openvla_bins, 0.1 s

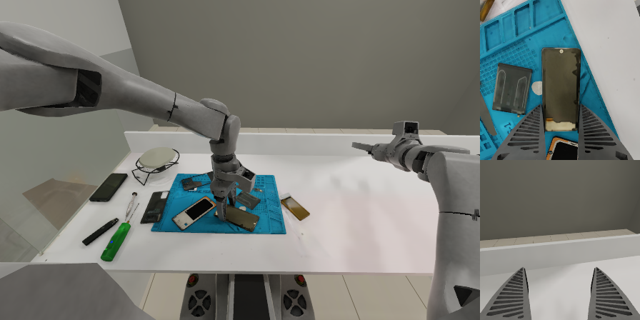R 512 -53 753, 19 -18 97, 98 12 -17, 119. L -45 184 702, 0 81 59, -43 53 -73, 65. Base. Camera 581, 0 -81 -59

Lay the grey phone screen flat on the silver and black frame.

128 128 128 128 128 128 253 125 124 127 129 141 137 127 128 128 128
